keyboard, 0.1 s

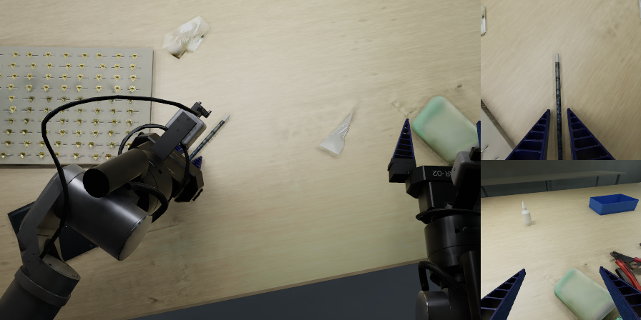R 295 907 218, 2 27 96, 100 1 -3, 103. L -77 1003 196, 38 82 44, 76 0 -65, 25. Camera 1017, 0 98 18, 100 0 0

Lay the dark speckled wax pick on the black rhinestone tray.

L> f2
